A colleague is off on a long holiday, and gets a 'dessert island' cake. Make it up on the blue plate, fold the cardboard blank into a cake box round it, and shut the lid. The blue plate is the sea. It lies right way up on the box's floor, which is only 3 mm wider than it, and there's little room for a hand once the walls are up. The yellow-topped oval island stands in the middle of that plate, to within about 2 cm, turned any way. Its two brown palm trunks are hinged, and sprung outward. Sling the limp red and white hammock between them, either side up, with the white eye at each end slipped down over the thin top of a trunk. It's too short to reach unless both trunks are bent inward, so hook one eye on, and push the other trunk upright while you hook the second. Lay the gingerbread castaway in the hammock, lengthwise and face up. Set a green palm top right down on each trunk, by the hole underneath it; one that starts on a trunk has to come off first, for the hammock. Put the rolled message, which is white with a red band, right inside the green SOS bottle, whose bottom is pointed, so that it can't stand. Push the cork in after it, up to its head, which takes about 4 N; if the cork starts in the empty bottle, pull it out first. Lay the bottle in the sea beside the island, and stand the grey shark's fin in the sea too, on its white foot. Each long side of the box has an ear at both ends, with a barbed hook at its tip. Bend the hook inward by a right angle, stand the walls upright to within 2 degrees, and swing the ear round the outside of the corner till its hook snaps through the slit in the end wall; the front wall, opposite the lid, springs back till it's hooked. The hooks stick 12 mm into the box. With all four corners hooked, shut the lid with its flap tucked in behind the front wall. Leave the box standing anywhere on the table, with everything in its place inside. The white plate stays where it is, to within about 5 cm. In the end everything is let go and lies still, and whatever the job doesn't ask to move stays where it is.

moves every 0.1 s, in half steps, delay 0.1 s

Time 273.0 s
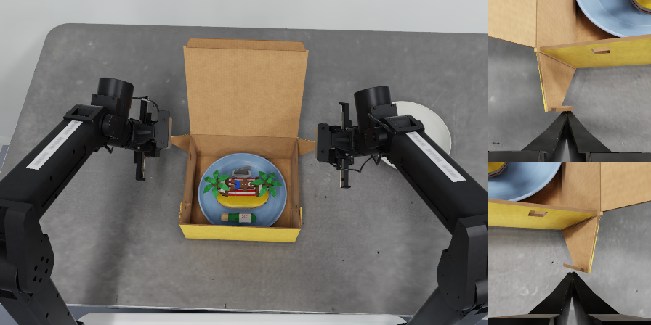C563 R547696354462587533504466594000 L460695358541586530496535406000

R492498533 L510494534
R477500522 L526498519
R468502511 L534500507
R468504506 L537500501
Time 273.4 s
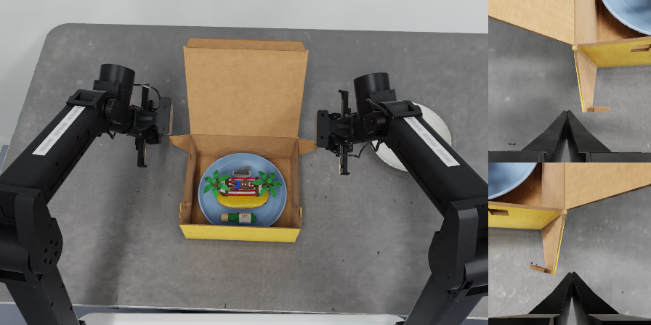C563 R544695360461586533504466594000 L463694363542586530496535406000

R482504502 L518502501
R496504502 L504502501
R503504500
R501504499
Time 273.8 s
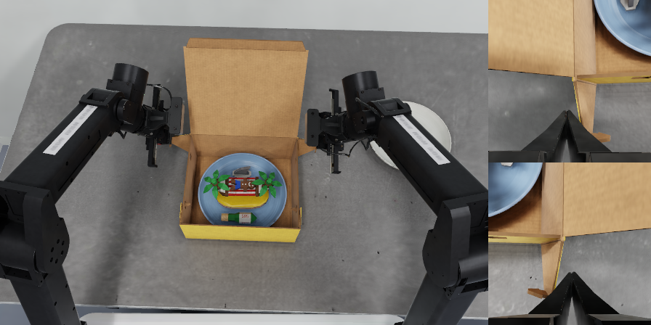C563 R541695360461586532503466594000 L467694363542586529495534406000

R503504500
R503504500
hold
hold
R500504500
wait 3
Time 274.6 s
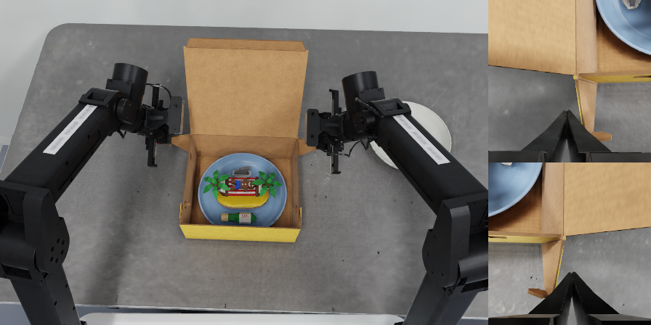C563 R541695360461586532504467594000 L466694363542586529496534406000

hold
R501502484 L496500483
R501502469 L491502468
R493500461499500501500 L501500457
R481500458 L512502454
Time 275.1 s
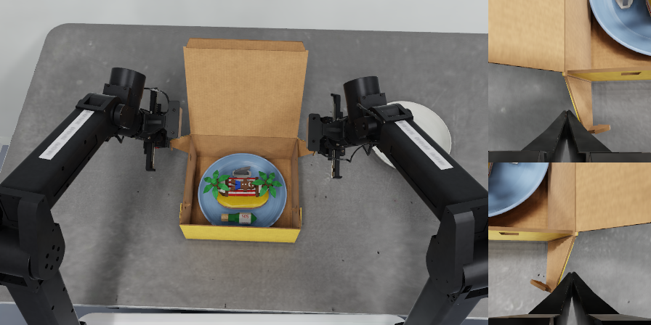C563 R542696357462586532504467594000 L465694360542586530496535406000

R478500459 L514502458
R481500458 L515502457
R483498471 L515502465
R484498482 L517502475
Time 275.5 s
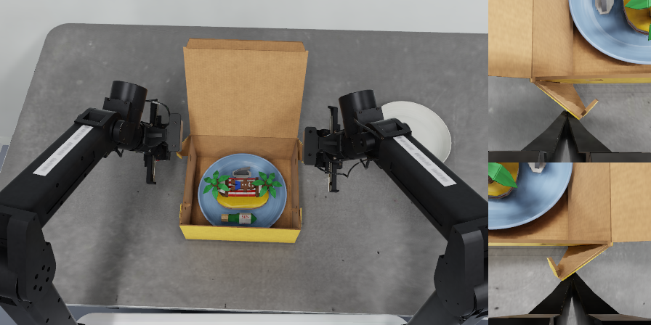C563 R539696349462587531505468595000 L467695352541586530497534406000

R480496490 L519500485
R478496491 L521498486
R477496493 L522498488
R477496495 L524498489
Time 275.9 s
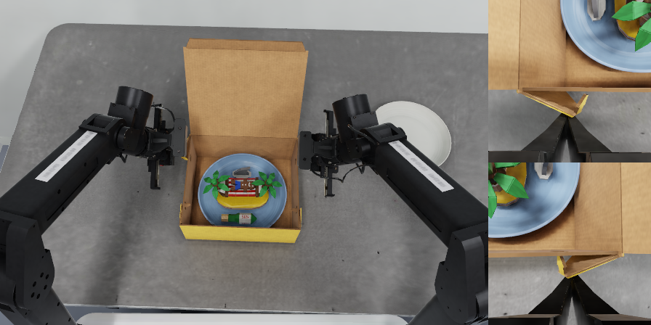C563 R537696348463587532505468595000 L469695351540587530497534406000

R477494495 L522498491
R474494495 L524496492
R473494497 L527496492
R470494497500496506500 L528496493500502494500
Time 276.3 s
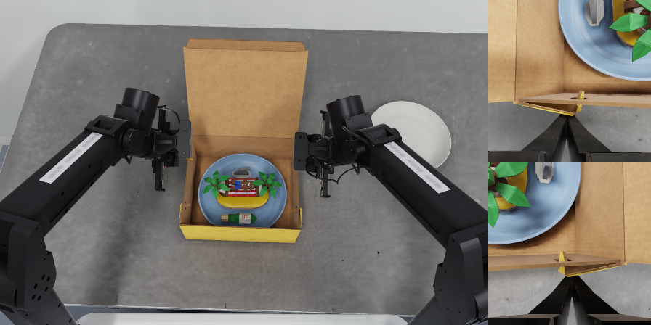C563 R536696348465588532506468594000 L470695350538587530497534406000

R464494497500496506500 L532496491500504492500
R460494496500494508500 L538494491500506492500
R456492495501492511500 L543494491500508492500
R450490492501490514500 L548494489499508489500
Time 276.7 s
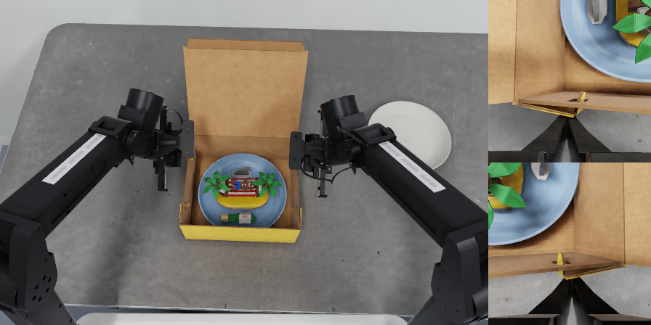C563 R536697348469589533507467594000 L471696351535588532499534406000

R444490493499490516500 L552492488499510486500
R442490493499488516500 L552490488499510486500
R443488491499486518500 L552490488499512486500
R450488492499488518500 L549490488499512483500
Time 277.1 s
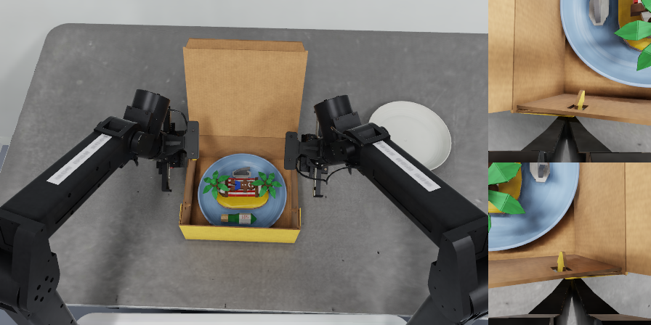C563 R534697348471590533507467594000 L472696350533589532500534406000

R450488492501488520500 L549490488499514483500
R450488492502488518500 L549488488499514483500
R450488492502486518500 L549488488499514483500
R450486492499486518500 L549488488499514483500
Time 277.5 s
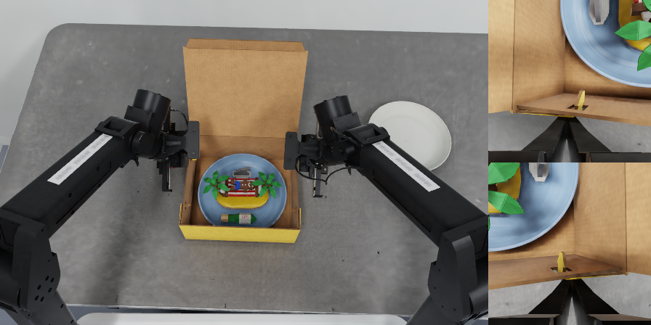C563 R534697348471590533508467594000 L472696350533589532500534406000

R450486492499486518500 L549490488499514483500
R450486492501486520500 L549488488499514483500
R450486492502486518500 L549488488499514483500
R450486492502486518500 L549490488499514483500
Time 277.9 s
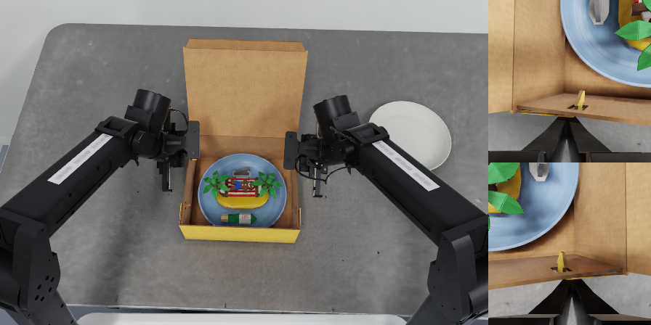C563 R534697348471590533508468594000 L472696350533589532500534406000

R466488493501486520500 L534492490499514483500
R480492495501486520500 L520494493499514483500
R493494496501486517500 L507496495499512483500
R507496498502490513500 L491498498499510486500
R519478491502492507500 L478480491501506493500
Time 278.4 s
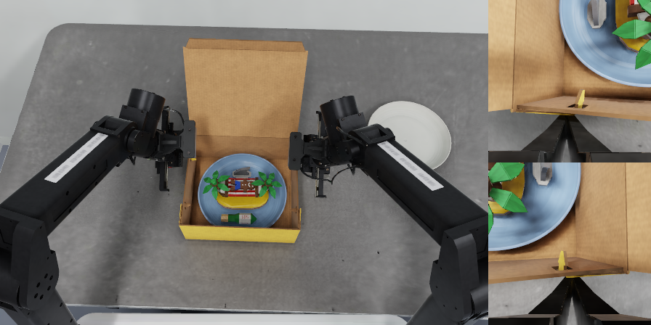C563 R535698348465588532506468595000 L472696350539587530498533406000

R526458486502494504500 L474462484501506496500
R522456485 L478458483
R516466485 L485466484
R507484490 L494480489
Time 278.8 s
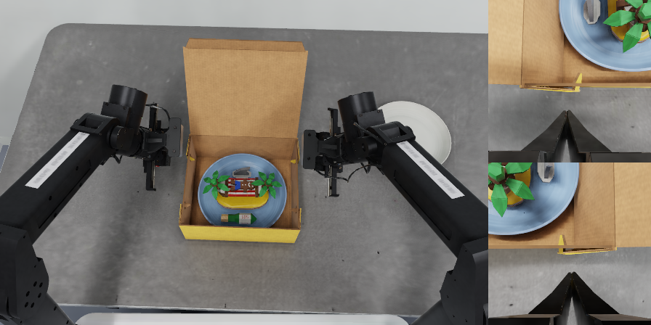C563 R540691346462587531504468595000 L466690348541586529497533406000

R501492496 L500490494
R497496497 L503494497
R499496499 L506494497
R499496499 L504494498
R499496499 L504494498
R499496499 L506494497
R497496497 L504494498
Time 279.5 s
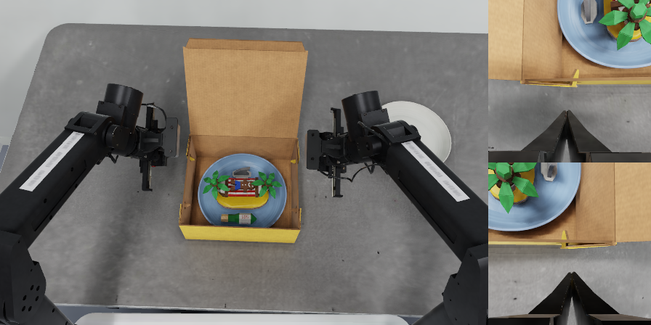C563 R540690345462587531504468595000 L466690348541586529497533406000

R499496499 L504494498
L504494498
L504494498
L504494498
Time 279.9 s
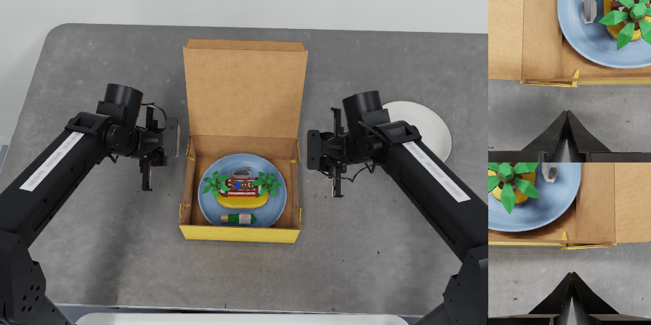C563 R540690345462587531504468595000 L466690348541586529497533406000

L504496498
L504496498
L504496498
L503496500
L501496499
L501496499
L503496500
hold
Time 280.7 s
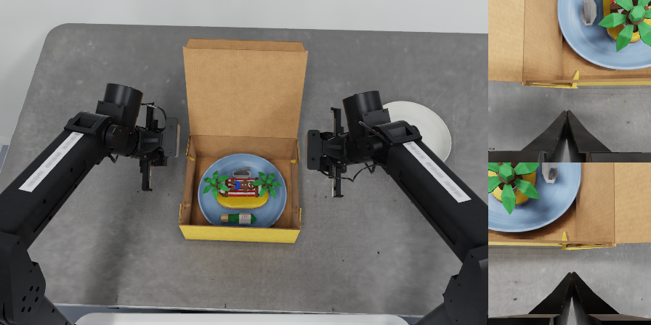C563 R540690345461587531504468595000 L466689348542586529497533406000

hold
R498484509495504514526 L511482488504498493500
R497470519491510527526 L520464481508494488500
R496452531485516546517 L535438467510488480500
R493442534477518558500 L546424455512484473500
R493434537476518565500 L560430441507478466500
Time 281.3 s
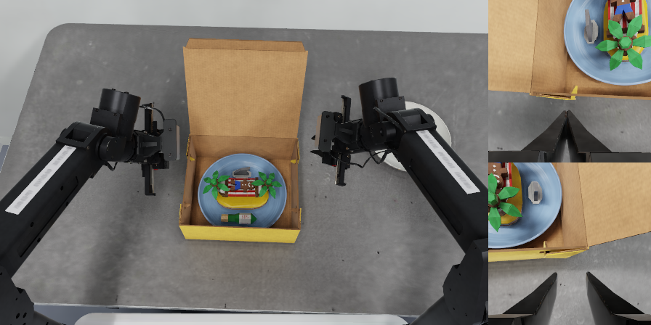C563 R540681351443576530519477596025 L471679342549579538506540408000

R490434534475518566500 L569444433501472463500
R490432537475518566500 L576470426491470462500
R490430540475518566500 L576486426486466462500
R493428543475518566500 L576496426481466464500
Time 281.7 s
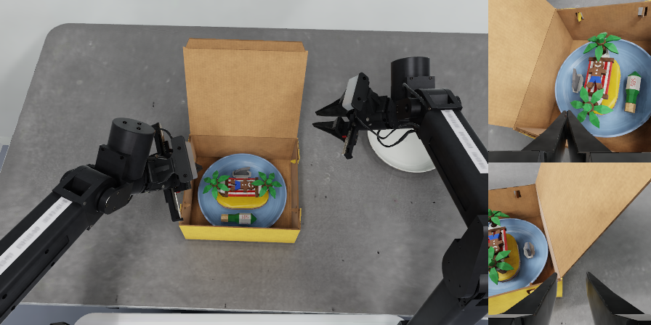C563 R538668359419551529535503594025 L487672326559568543528533410000

R495428544476518568500 L576496426483464463500
R495432544479518562500 L573510429482464467500
R496434543480516558500 L569522433480464468500
R499444534485512543500 L558550445481466480500
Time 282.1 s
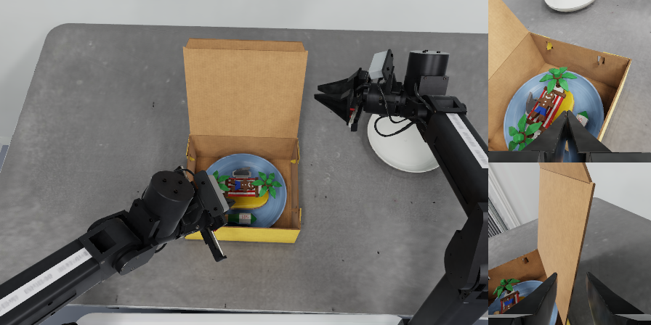C563 R538658365408524533539528588025 L500674311563563546546517413000

R500456524490510532500 L552568455481468488500
R499478516494506516500 L540574468483474495500
R499492510497504506500 L530566476487478496500
R500502506 L521546486493484496500
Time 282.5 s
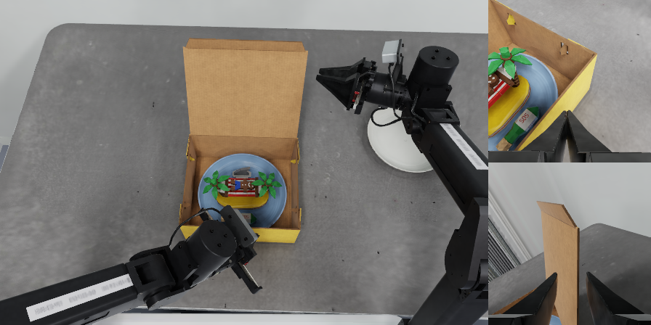C563 R537651369407509536537540584025 L511688300560566545558503419000

R500504506 L513532495496486496500
R500504506 L507510501500490497500
R500502506 L502502504501494499500
R500502506 L497496506
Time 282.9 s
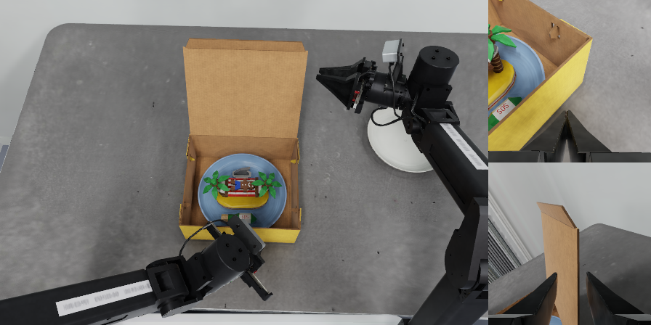C563 R537651369407509536536540584025 L513694298558568546563499422000

R500502506 L497496506
R500502506 L499496507
R500504506 L497496506
R500504506 L497496506
R499502504 L497496506
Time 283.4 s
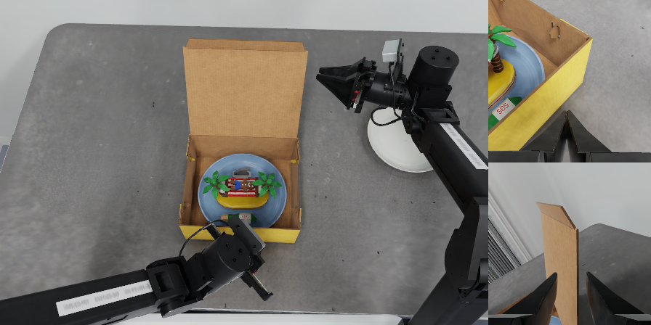C563 R537651369407509536537540584025 L513694298557568546563499422000

R500502503 L499496504
L499496504
L497498506
R500502503 L497496506
R500502503 L499496504
L499496504
L497496506
L497496506
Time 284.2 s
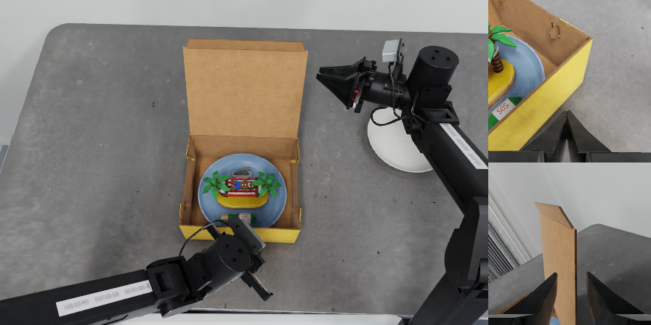C563 R537651369408509537537540584025 L513694298557568546563499422000

L497496506
L497496506
L499496504
L499496504
L497496506
L497496506
L497496506
L497496506
L499496504
L506506517
L516514530
R479504508 L516510533
R460508515 L510498531506498497500
R453506516 L507492520
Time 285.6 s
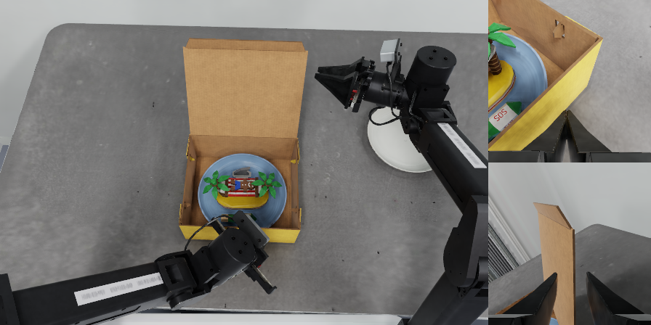C563 R534652371408509537538540583025 L515697303557568546564499423000

R457502518501498499500 L503492511
R472496498511498494500 L502494507
R479494475519496488500 L502494507
R487488452533492482500 L502494507
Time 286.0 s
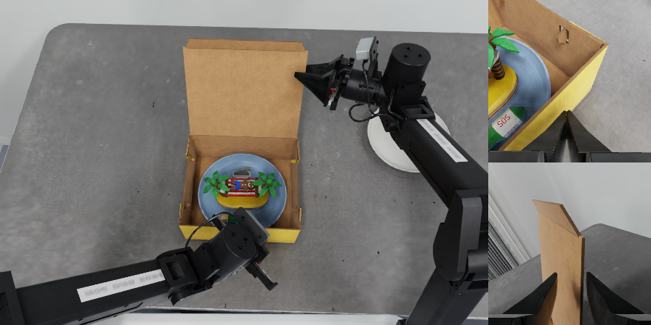C563 R527653371407511536538535586025 L515697303557568546564500423000

R491484435543488477500 L502494507
R491486424550484472500 L502494507
R488494418550482469500 L500494508
R486504417550484469500 L500494508
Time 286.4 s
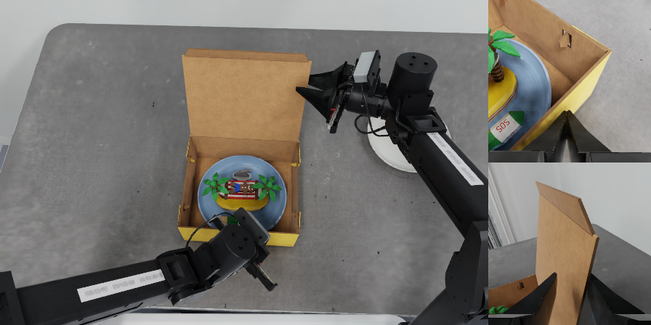C563 R528651360409517538539503592026 L515697303557568546563499422000

R486510417548484471500 L500494508
R486516420547484472500 L499494507
R488522421547486472500 L499494507
R488530421544488473500 L499494507
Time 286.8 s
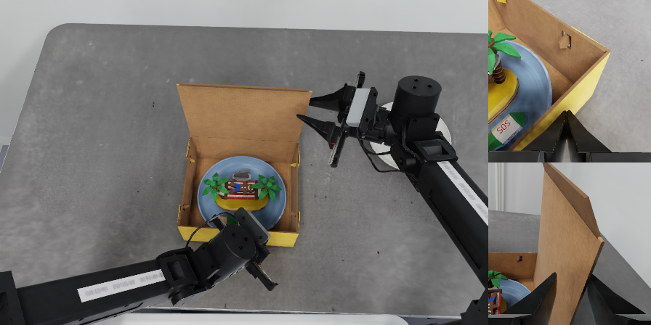C563 R528653349411522540533471590026 L515697303557568546563499422000

R490536425543488474500 L499494507
R490544431541490475500 L499494507
R490550434541494475500 L499494507
R492554438541496478500 L499496507
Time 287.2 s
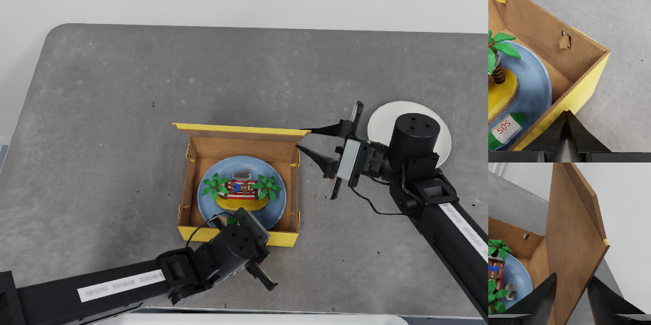C563 R527658337414524545523439576026 L515697303557568546563499422000

R493556442543498480500 L500496506
R495560449543500482500 L499496507
R495564455542502484500 L499496507
R496554466533500487500 L500496506
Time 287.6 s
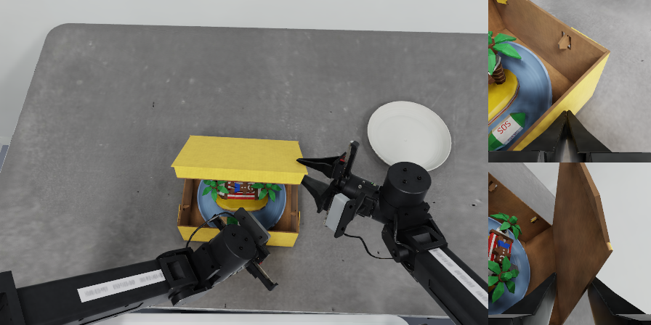C563 R527668327418518555515414550026 L515697303557567546563500422000

R497544473524500489500 L499496504
R496530483510500492500 L499498504
R495520487 L499498504
R497516489494496497500 L499498504
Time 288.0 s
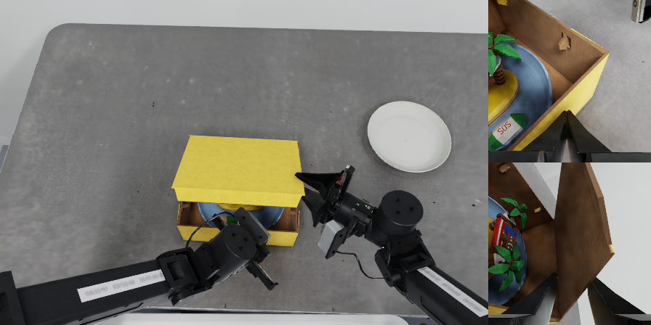C563 R527672325420514559512408538026 L515697303557567547563500423000

R497516489493494499500 L500498503
R497516489493494499500 L500498503
R495518487493494499500 L500498503
R494516486491494498500
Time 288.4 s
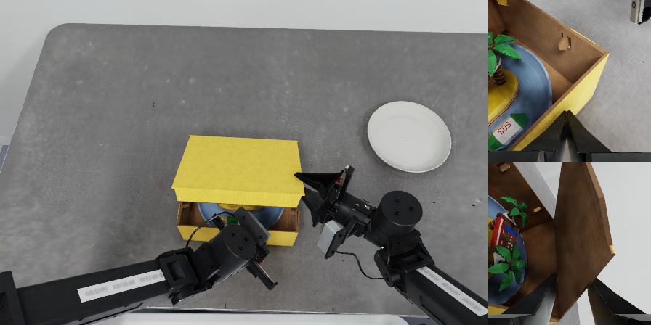C563 R527672325420513559512408537026 L515697303557567547563500423000

R494516486491494498500
R495516487493496499500
R497516489493496499500
R497516489493496499500
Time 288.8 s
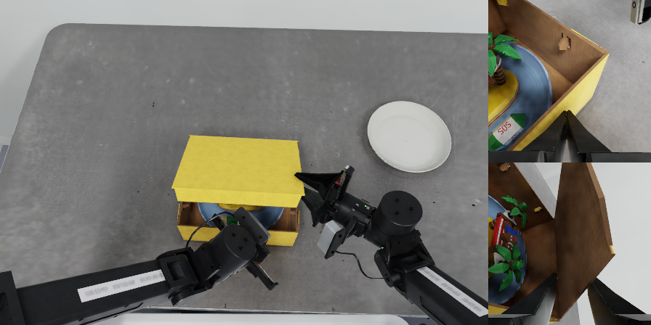C563 R527672325420514559512408537026 L515696303557567547563500423000

R497516489490494499500
R497516489490494499500
R495516487493494499500
R495516485493494499500
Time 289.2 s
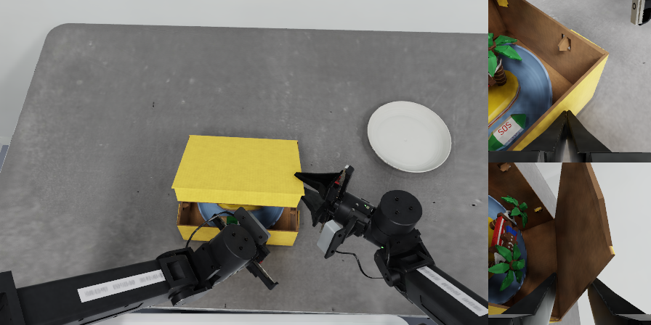C563 R527672325420514559512408537026 L515696304557567547564500423000

R495516485493494499500
R497516486493494499500
R495516487493494499500
R494516486493494499500
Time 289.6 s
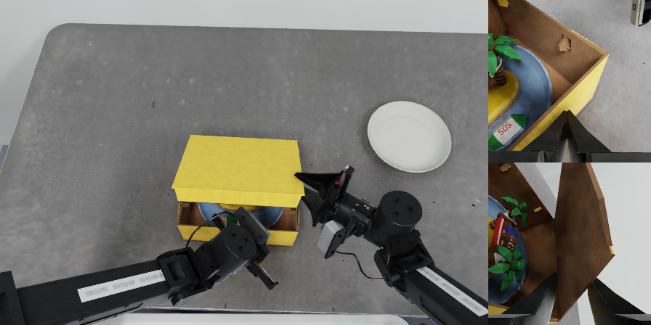C563 R527672325420514559512408537026 L515696304557567547564500423000

R494516486490494499500
R495516487490494499500
R497514486493494499500
R497516486493494499500
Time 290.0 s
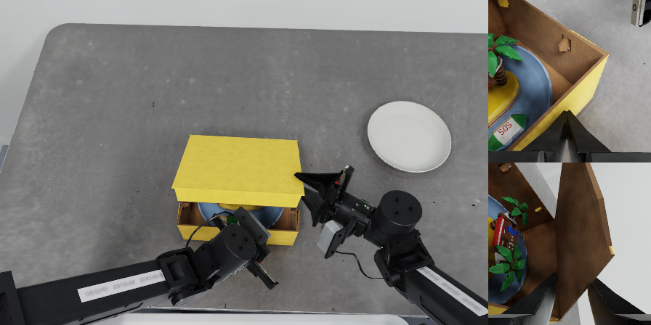C563 R527672325420514559512408538026 L515696304557567548564500423000

R495516487493494499500
R494516486493494499500
R495506493481492494474 L498488479
R497496503471490490474 L497478459
